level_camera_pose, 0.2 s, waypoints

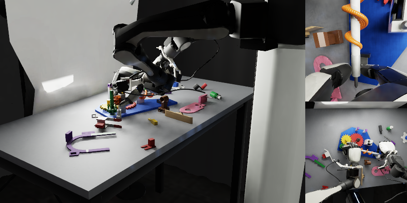R 41 430 1472, 7 93 -35, -56 33 76, 13, tips -14 -91 78, -13 -52 83, -23 -74 14, -41 -74 7, -58 -73 -5. L -136 429 1340, -48 86 15, -56 -43 71, 36, tips 12 -102 79, 13 -41 79, 18 -72 14, 35 -73 4, 53 -71 -3. Camera 492, 0 31 95, 100 0 0
R510608618507593465444533576013t500500500i500500500m500500500r500500500l500500500 L466607585452586515444457571036t500500500i500500500m500500500r500500500l500500500

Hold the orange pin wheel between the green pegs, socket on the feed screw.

R510607618509592461444537574000t500499500 L466607585448583519446451568000
